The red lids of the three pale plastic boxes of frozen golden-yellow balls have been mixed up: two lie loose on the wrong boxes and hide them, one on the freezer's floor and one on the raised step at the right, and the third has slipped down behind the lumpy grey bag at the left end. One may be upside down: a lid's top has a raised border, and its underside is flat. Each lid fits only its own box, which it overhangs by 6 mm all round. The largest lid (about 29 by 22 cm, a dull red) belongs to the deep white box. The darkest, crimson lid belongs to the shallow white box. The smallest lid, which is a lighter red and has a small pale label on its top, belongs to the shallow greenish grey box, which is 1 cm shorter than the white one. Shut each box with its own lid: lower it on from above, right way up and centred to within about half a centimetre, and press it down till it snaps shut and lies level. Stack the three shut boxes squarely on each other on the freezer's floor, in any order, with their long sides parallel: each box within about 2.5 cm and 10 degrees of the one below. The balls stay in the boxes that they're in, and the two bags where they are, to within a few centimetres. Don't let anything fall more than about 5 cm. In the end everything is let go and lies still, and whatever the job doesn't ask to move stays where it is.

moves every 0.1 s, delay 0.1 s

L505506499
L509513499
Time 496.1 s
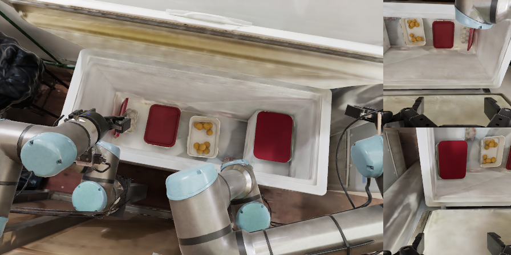C577 R626679304508589546402500518087 L441679302505587549401497516087

L521528497499500500500
L531541495
L543558493498501500500
L553572492497501500500
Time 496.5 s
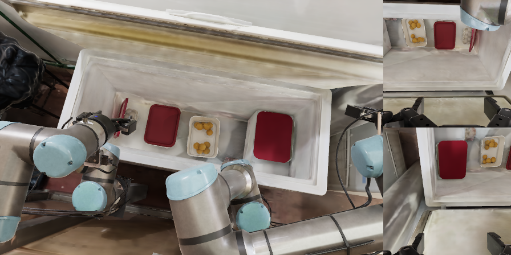C577 R626679304508589546402500518087 L447686301505587549401497516087

L559582491497501499500
L563588491497501499500
L565591490497501499500
L565592490497501499500
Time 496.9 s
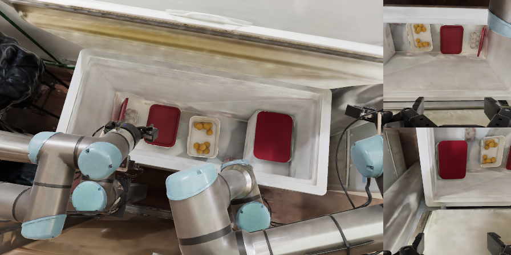C577 R626679304508589546402500518087 L462706298507588546402498518087

L566592490497501500500
L565593490497501500500
L564593497497501500500
L563594503497501499500
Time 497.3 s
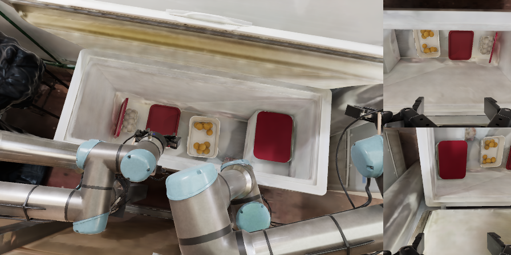C577 R626679304508589546402500518087 L478728296507589544402499518087

L557592521492500501500
L551590536488500503500
L539581557481499506500
L530574573477499508500
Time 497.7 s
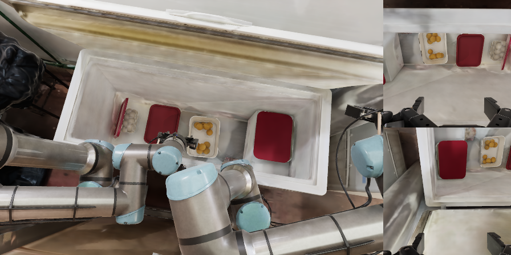C577 R626679304508589546402500518087 L492749300505593537402498519087

L521567585474499509500
L514565592472499510500
L509572588473499508460
L505579581475498507460
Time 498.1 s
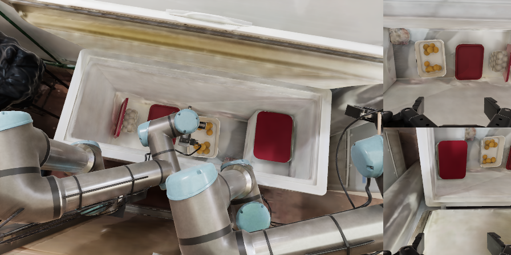C577 R626679304508589546402500518087 L498765320497599517402493519087

L501591563480498503460
L499600547485498500490
L498608529490498497460
L497612515493498496464
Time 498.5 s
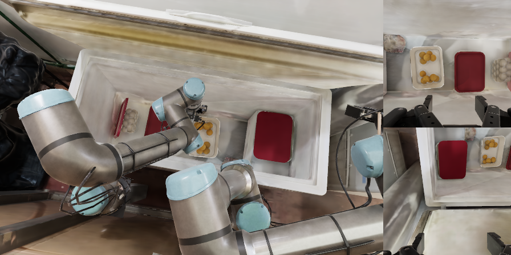C577 R626679304508589546402500518087 L499787334494600501402494518051

L496614505494498495478
L495615499495498495482
L494615496495498495486
L494615494495498495495
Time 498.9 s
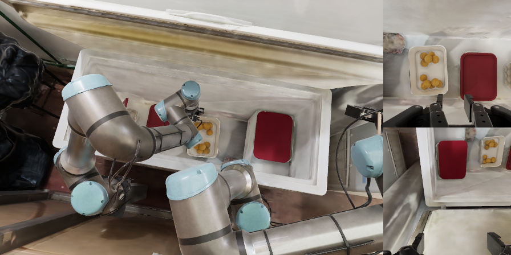C577 R626679304508589546402499518087 L498814336498600496401499517029

L494615494495498495500
L495615494495498495500
L495615494495498495500
L495615494496498495500
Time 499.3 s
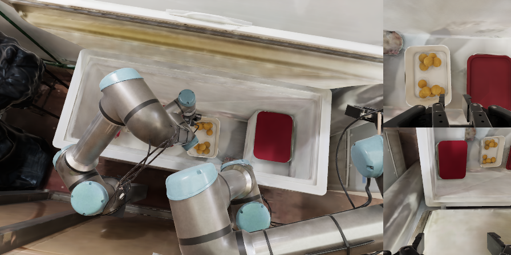C577 R626679304508589546402499518087 L497842334502600491401503515029

L495615494496498495500
L494615494496497495500
L494615494495497495500
L494615493495497495500
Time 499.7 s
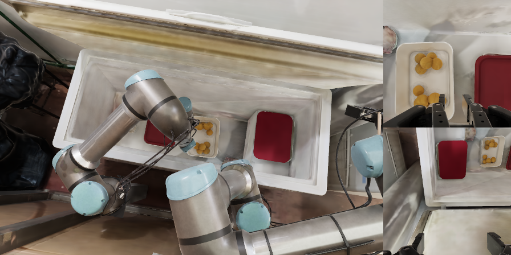C577 R626679304508589546402499518087 L496869333506599488401508513029

L495607494496498495500
L495599494496498495500
L496580495497499496500
L496563496498499497500
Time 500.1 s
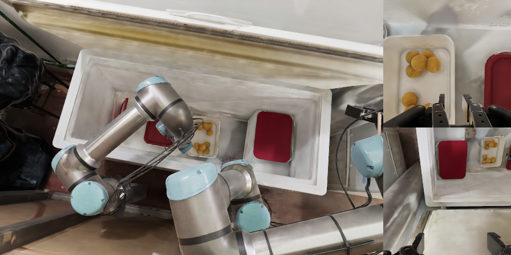C577 R626679304508589546402499518087 L496894332510598484401512511029

L497542497
L498525498
L498514499
L499507500
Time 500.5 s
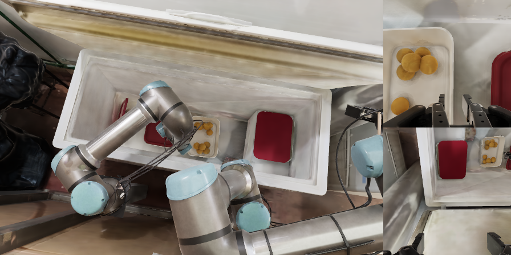C577 R626679304508589546402499518087 L495904331512598483401514510029

L499504500
L499502500
hold
hold
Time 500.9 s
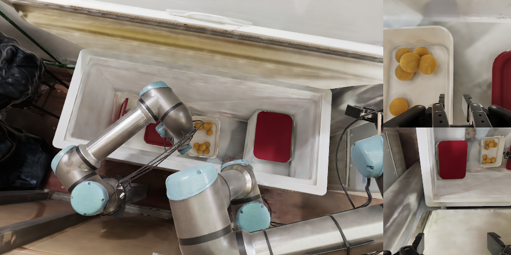C577 R626679304508589546402499518087 L495905331512598483401514510029

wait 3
L502508501
L504517501
L505528500
L506536498
L506540495
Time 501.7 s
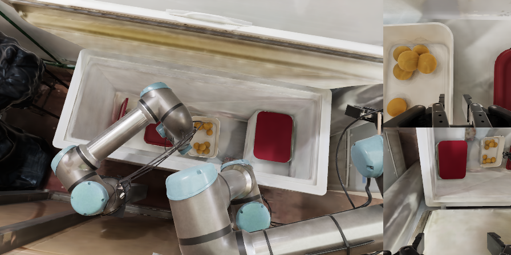C577 R626679304508589546402499518087 L496909331512598484401514510029

L507542493
L506539493
L505535493
L504525495499501500470
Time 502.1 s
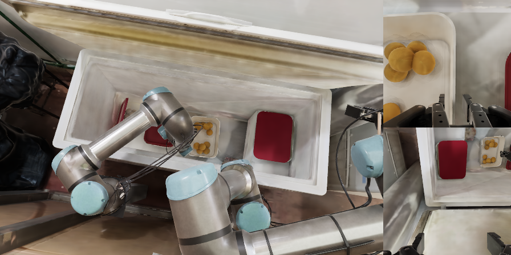C577 R626679304508589546402499518087 L497919330512598484401514510029

L503515496499501500470
L502508497499501500470
L501503498
L501501499500500500478
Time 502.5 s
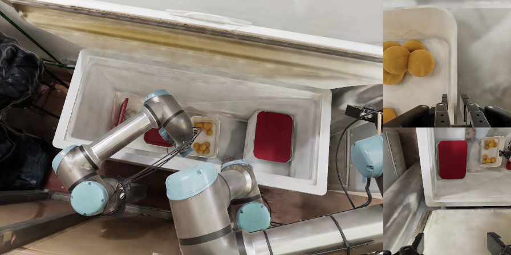C577 R626679304508589546402499518087 L497923329512598483402514511008

L500501499500500500492
L500501499500500501495
L500501499500500501495
L501497499500500498495
L502493499500500494495
L506491501499501493495
